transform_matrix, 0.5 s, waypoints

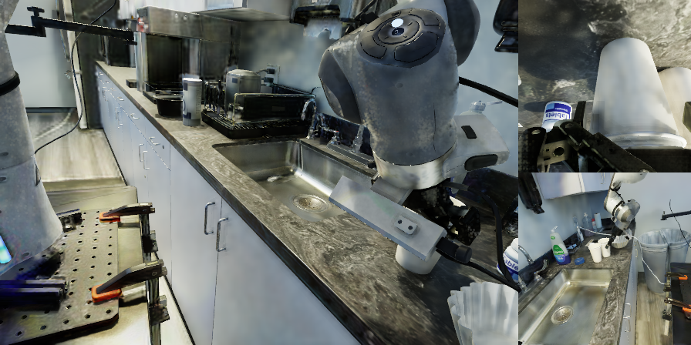R 610 -255 80, 63 11 -77, -17 99 0, 88. Camera 175 -487 319, 42 81 -40, 90 -42 11
matrix: -0.759 -0.172 0.628 0.610 -0.130 0.985 0.113 -0.255 -0.638 0.004 -0.770 0.080; gripper: 0.088

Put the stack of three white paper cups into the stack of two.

matrix: -0.762 -0.176 0.623 0.613 -0.131 0.984 0.118 -0.256 -0.634 0.008 -0.773 0.077
